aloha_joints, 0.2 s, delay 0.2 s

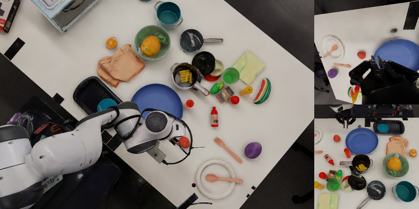R joints -25 11 -7 -130 -12 146 -22, 459 -318 126, 0 -17 -99, 2 99 -17, 17. Camera 415 -299 1410, 9 8 -99, 66 -75 0
[-0.443, 0.191, -0.128, -2.268, -0.205, 2.549, -0.390, 0.19]

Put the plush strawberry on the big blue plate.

[-0.550, 0.347, -0.103, -2.010, -0.012, 2.405, -0.636, 0.18]
